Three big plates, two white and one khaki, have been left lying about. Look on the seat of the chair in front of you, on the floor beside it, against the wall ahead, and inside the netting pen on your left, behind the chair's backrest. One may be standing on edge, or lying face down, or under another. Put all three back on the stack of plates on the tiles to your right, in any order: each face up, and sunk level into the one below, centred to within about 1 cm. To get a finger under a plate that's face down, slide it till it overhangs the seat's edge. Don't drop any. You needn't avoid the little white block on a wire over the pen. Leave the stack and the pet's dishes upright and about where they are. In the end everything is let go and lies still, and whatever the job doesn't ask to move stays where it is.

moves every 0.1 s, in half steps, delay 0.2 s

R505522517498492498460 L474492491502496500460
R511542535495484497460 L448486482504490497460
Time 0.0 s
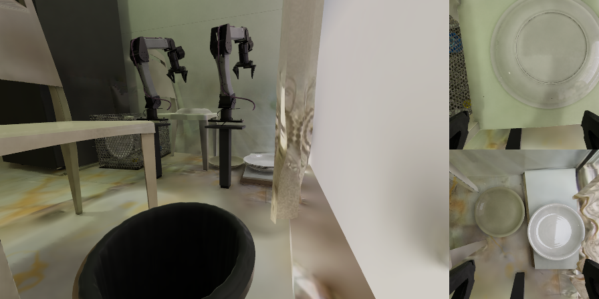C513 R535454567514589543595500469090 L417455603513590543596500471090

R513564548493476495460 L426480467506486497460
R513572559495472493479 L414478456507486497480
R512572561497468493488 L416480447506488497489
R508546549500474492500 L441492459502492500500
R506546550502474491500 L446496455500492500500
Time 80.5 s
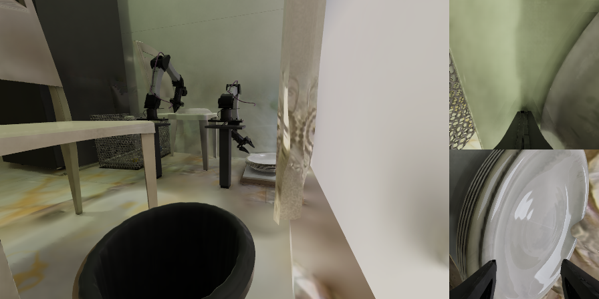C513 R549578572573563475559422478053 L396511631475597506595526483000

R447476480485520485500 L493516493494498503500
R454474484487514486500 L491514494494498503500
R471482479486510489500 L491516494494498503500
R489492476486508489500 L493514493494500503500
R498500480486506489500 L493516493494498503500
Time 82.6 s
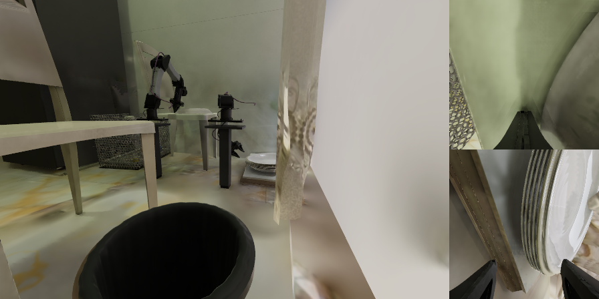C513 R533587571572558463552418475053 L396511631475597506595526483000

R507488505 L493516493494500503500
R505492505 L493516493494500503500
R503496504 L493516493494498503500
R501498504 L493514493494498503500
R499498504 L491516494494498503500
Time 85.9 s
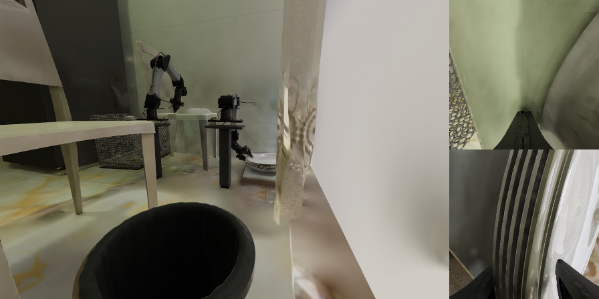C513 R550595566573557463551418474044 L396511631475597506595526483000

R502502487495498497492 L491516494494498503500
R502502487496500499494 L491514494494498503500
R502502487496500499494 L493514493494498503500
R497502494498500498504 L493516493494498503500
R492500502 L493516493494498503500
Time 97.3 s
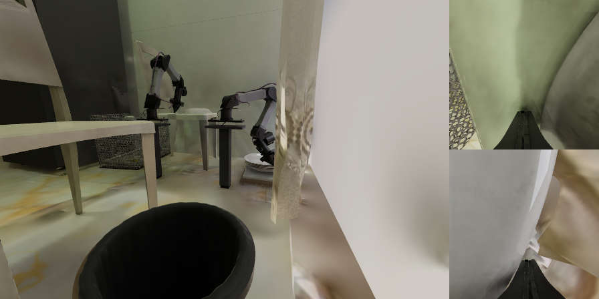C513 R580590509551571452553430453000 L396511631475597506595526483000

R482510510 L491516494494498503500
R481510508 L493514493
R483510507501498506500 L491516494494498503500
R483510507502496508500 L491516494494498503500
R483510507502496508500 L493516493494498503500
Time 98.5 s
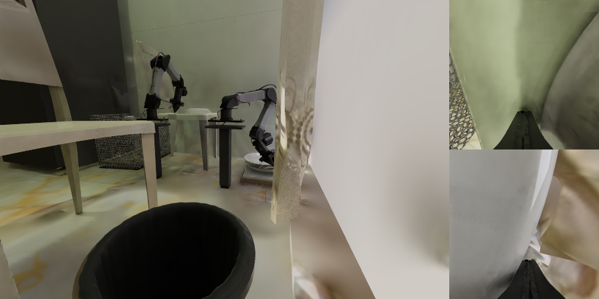C513 R579590510552569450551428453000 L396511631475597506595526483000

R496506501 L493516493494498503500
R496506503 L493514493
R496504501 L491514494494498503500
R494504501 L493514493
R494504501 L493514493494498503500
R496506501 L491514494494498503500
R496504503 L491516494494498503500
R496504501 L491514494494498503500
R496504501 L491514494494498503500
R496504503 L491516494494498503500
R496482503 L495508493494498503500
R494462503 L497502493494498503500
R486436513 L500500492
R490410522 L506502491494498503500
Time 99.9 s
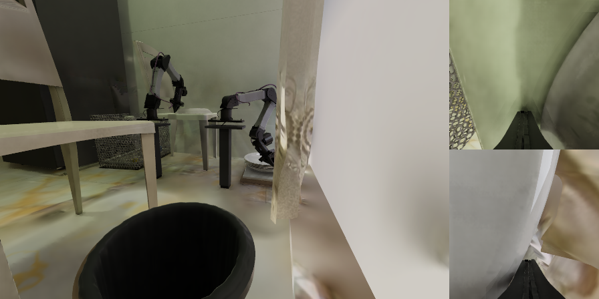C513 R578590510551571451553429453000 L396511631475597506595526483000

R508394529499504484500 L510502490
R512400542505502483500 L520502488
R501414549511502486500 L528502486
R488424553515500491500 L534502485
R477440558521500502500 L552500484
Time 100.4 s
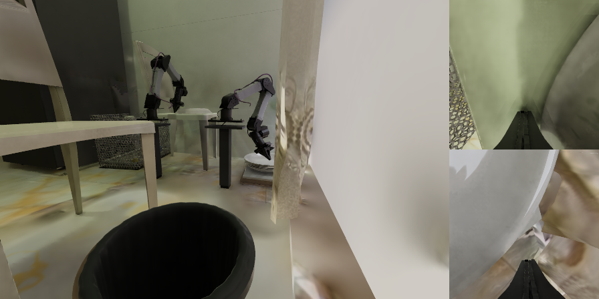C513 R571579517547577457561436453000 L396511631473596506595527483000

R473450562526502509500 L570500480495500495500
R469464561529504515540 L586502479495500493500
R464472558530504521540 L590502478496500491500
R458476557529504523540 L593500478496498489500
R458474557529504525540 L595502477497496486500
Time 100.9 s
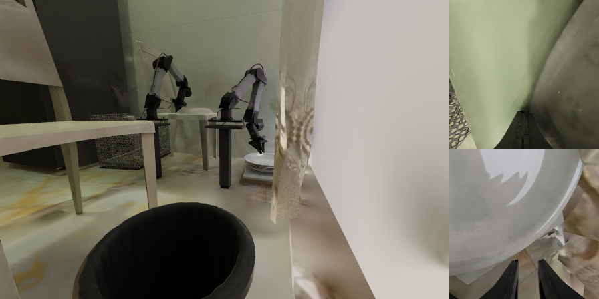C513 R562572528539587470570451448016 L401511630468595506593532483000

R462468565531504524533 L596502479497496486500
R462464566532504526513 L596502479497496486500
R462460568532504526500 L578502483495496485500
R463456572532504526500 L559502487495496485500
R466450576532502526500 L542502488497496484500
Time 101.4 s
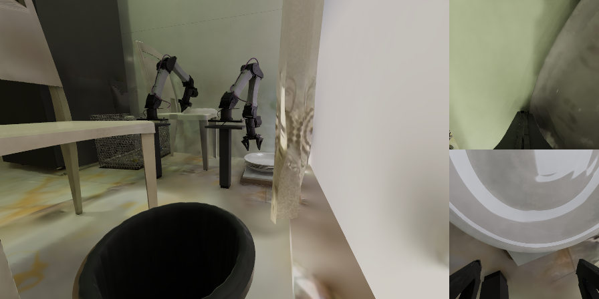C513 R548570541513599490579484441079 L413511628467594506592534482000

R471446579532502526500 L538502488497498486500
R489456559523504514500 L537502489497498486500
R489454557523504514500 L537502489497498486500
R485448558526502517500 L537502489495500487500
R496452554522502510500 L533502492496500489500
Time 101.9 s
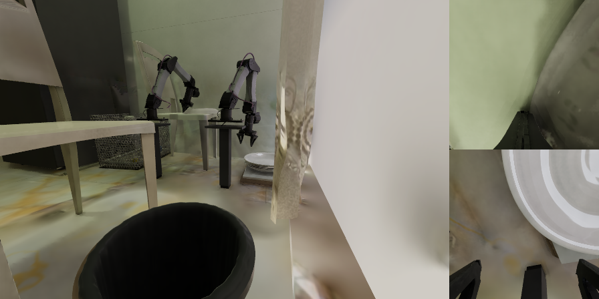C513 R537563552489599507579513441079 L416511627468595506593533484000

R498444562525502511500 L524502495498500490500
R492440565525502513500 L508502498
R497446556522502510500 L498502502
R493440560525502511500
R490434561525500515500
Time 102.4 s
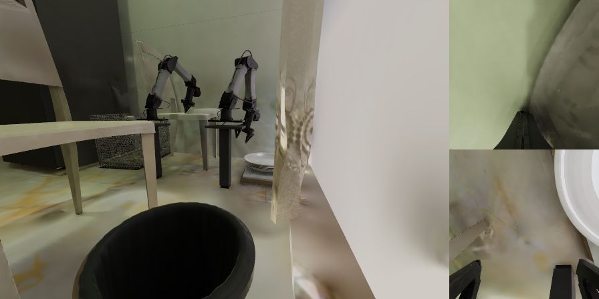C513 R529556561472594520575534443079 L420511626473596504595527483000

R495438556525500511500
R493430560527500513500
R489426559527502515500
R493430556525500511500
R491424559525500513500
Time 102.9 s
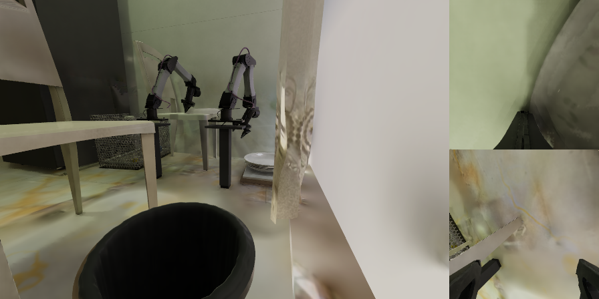C513 R522547569457585530567553448079 L420511626473596504595527483000

R489420559527500515500
R492422554525500513500
R490416555527500515500
R488412555527500515500
R490414553527500515500
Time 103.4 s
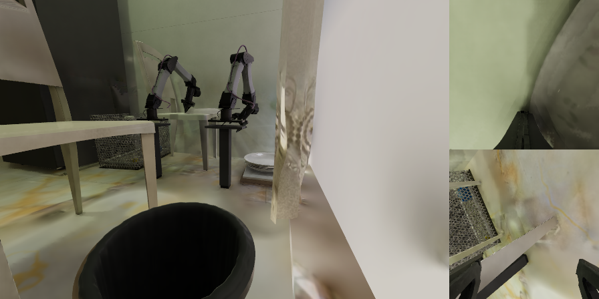C513 R516535577442572539556570455079 L420511626473596504595527483000

R488410551527498515500
R488406551528498517500
R487406549525498515500
R488408543525498513500
R491414536525498511500
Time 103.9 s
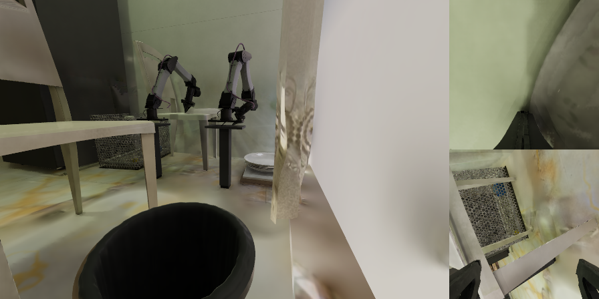C513 R509522584430555546542583464079 L420511626473596504595527483000

R494424532522498508500
R498434529521498504500
R501442528518498500500
R505448526518498497500
R510458522517500493500
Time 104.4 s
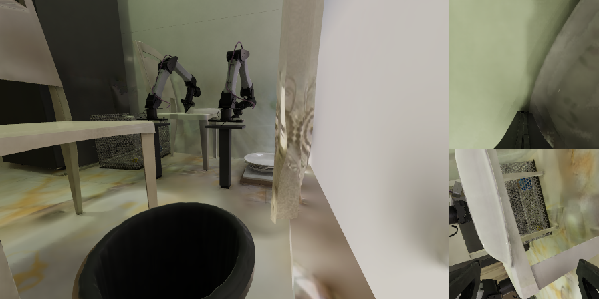C513 R504511588422541547530591471079 L420511626473596504595527483000

R512464520517500491500
R512464518517500491500
R510462518518500490500
R510462520518500490500
R510460520518500490500
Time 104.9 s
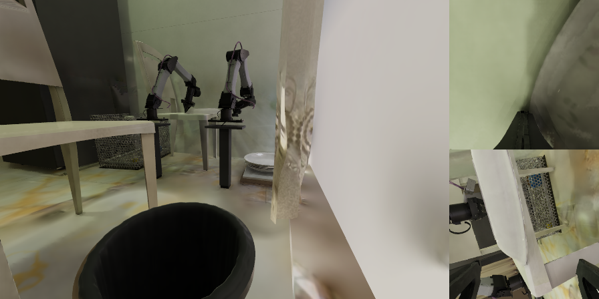C513 R503507589419535547525593473079 L420511626473596504595527483000

R512466520518500488500
R514472518515502485500
R516476517515502485500
R518478517515502483500
R517480515515502483500
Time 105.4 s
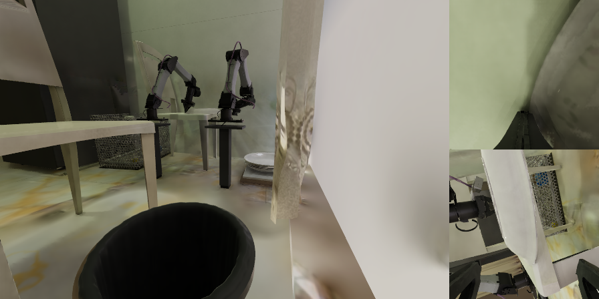C513 R502504590418532547522594474079 L420511626473596504595527483000

R517482515515502483500
R517484515515502483500
R515494513509502486500
R512502508504502491500
R509506504501500494500
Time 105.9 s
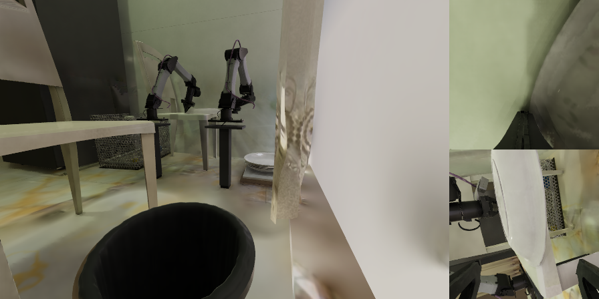C513 R502501591419532549525594479079 L420511626473596504595527483000

R506506501
R502504500
R499506496
R497506494
R497506494
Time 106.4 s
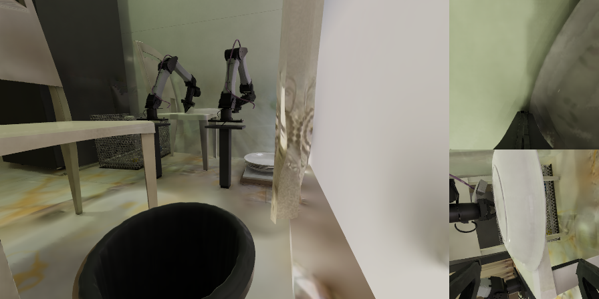C513 R504501593421535550530594482079 L420511626473596504595527483000

R497506496
R499506496
R500504498
R500504498
hold
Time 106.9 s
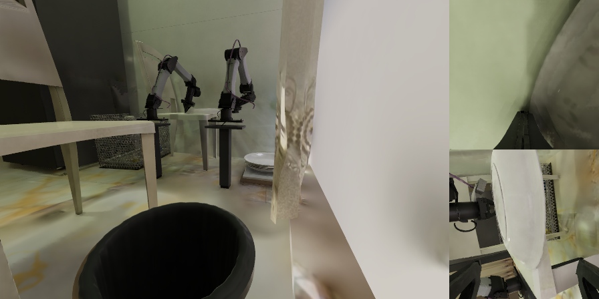C513 R503501592420535549530594481079 L420511626473596504595527483000

hold
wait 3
R480506512503502506500 L490482502498500500530
R458514523506502509500 L482460503498500500530
R447518529508500511500 L476434505507502497540
R442508536512498512500 L471414508520504496532
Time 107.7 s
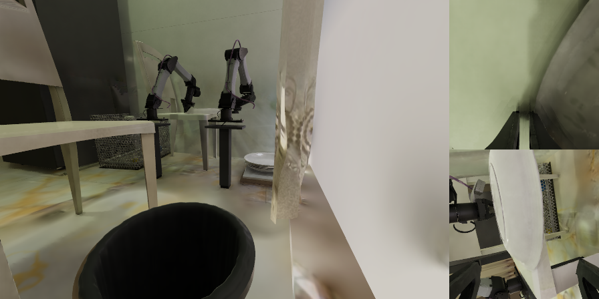C513 R503503592420535550528594479079 L419510626473596503595527484017

R455496543516500511500 L461392510528504499523
R454496546514502511500 L448378514537502501508
R446496549514502511500 L438376516539500503500
R442496550514500509500 L434386515536500507500
R457490543514502508500 L432386515536500509500
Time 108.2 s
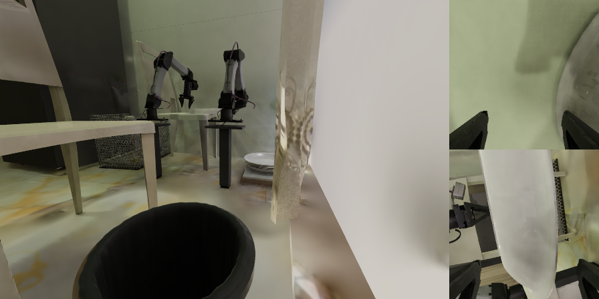C513 R492508596418529550522596481079 L420499626484598512597518486059

R475484538515504503500 L430386516536500509500
R485482529513506502500 L429386514537498511500
R490482520510504500500 L437410510529498515500
R490484512508504500500 L447436508523498516500
R491472508509502502490 L455456509516498519500
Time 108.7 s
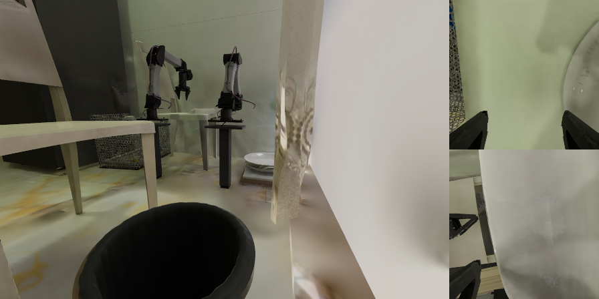C513 R486508602417523551517597484079 L415483628491596527599513488059

R491458506509502504490 L455462509516496517500
R491446504511502506485 L455462509516496517500
R492434502514500509490 L457462508516496517500
R489410504518500511484 L459464508514496518500
R487386509522498510489 L469472506511496514500
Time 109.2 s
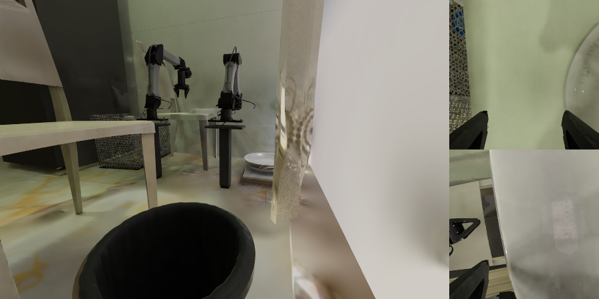C513 R486506603417520552513598483063 L413480628491595530598514488059

R482366510524496510484 L476484505507496513500
R474358511526496509489 L485490505504498509500
R473382509522494508494 L493492503
R468386514519496504490 L498494502
R467382521516496501490
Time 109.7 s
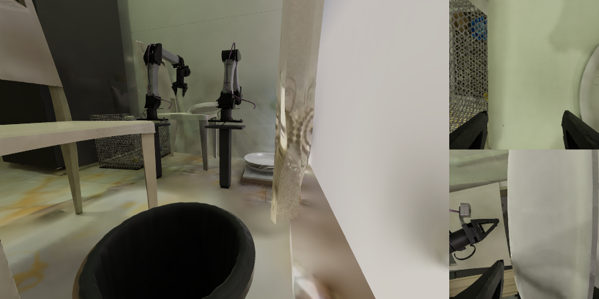C513 R484492604417513554507599486040 L409477628484593534597521490059

R471392520518498499494
R468390525516500499491
R466400525512502500491
R461398528510504500491
R457390529512504500495
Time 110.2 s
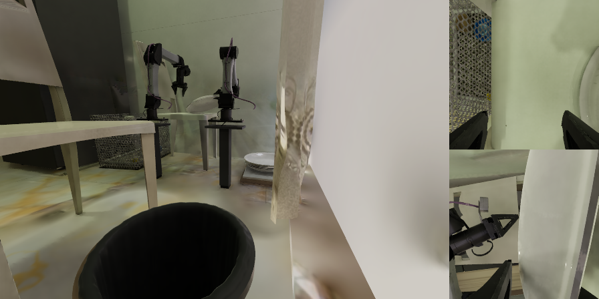C513 R479479607415510552505599489025 L408476629483592535597522490059

R466406523514504499495
R479426516512504500500
R489450508512504500500
R493458505512504500500
R493456503516504499484
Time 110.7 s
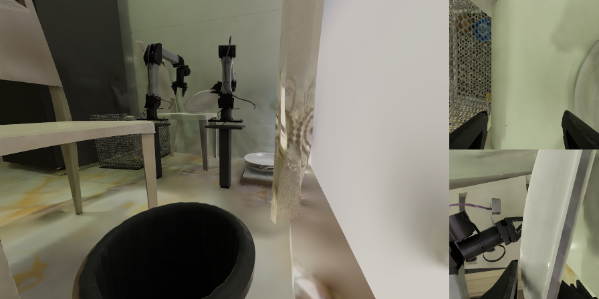C513 R474470611415511552505599488016 L408476629483592535597522490059

R493454503518502499484
R492458502514502499489
R498486502502506500493
R501496504498506500493
R501496504498506500494
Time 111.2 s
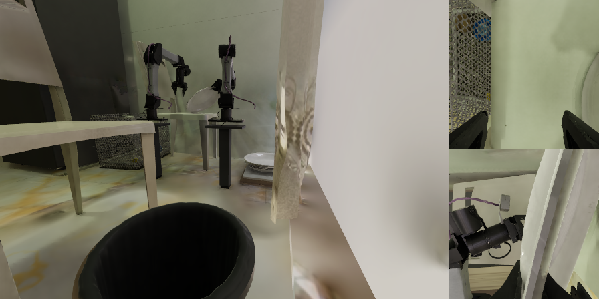C513 R473465611414507551506600496007 L408476629483592535597522490059

R508482498498506500494
R517470493
R522460490
R524456487
R522452488
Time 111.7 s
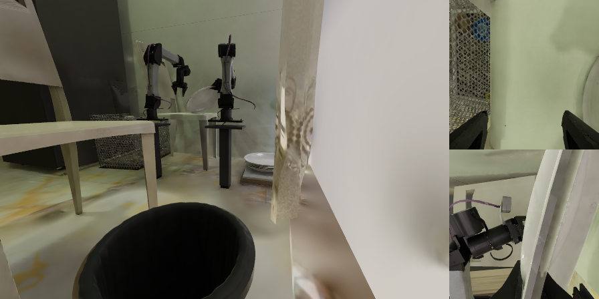C513 R473463611416508553506600493007 L408476629483592535597521490059

R518450488508496500494
R514448489512496500494
R512446489516494499494
R510444488518492499494
R508440488518492499494
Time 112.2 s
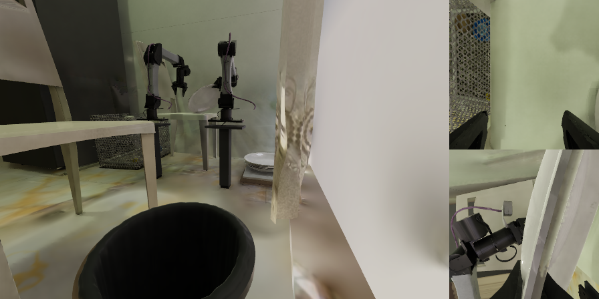C513 R477461609417511555504599486007 L408476629483592535597521490059

R508436486520492498494
R504438487522490498494
R502440487526490497494
R498440490528490497494
R498442490528490497494
